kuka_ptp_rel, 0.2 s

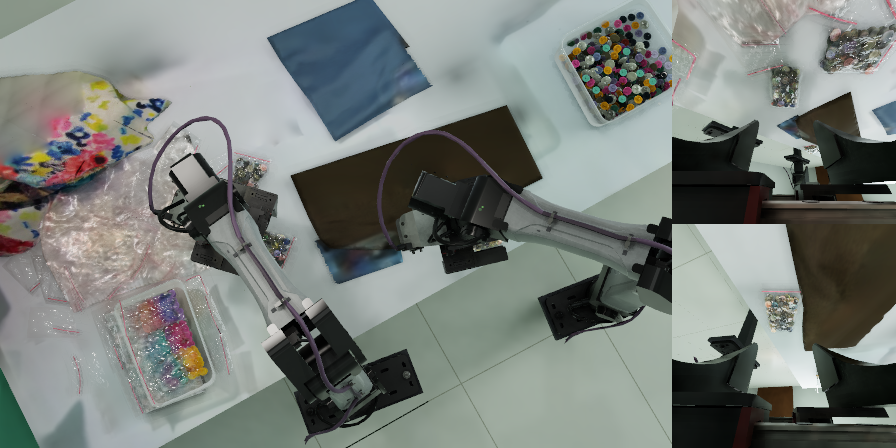R joints 46 94 69 -65 0 -36, 191 -60 88, 0 0 -100, 99 -14 0, 87. L joints 16 105 82 -68 0 -36, 299 291 86, -2 0 -100, 78 -62 -1, 87. Camera 126 217 1365, 12 -4 -99, -36 -93 0

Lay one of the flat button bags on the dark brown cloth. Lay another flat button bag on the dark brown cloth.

R: PTP_REL {A1 0.64, A2 -0.44, A3 -2.13, A4 2.04, A5 -0.01, A6 1.22}
R: GRIP(77.0)
L: PTP_REL {A1 0.09, A2 0.18, A3 -2.65, A4 2.86, A5 0.19, A6 1.70}
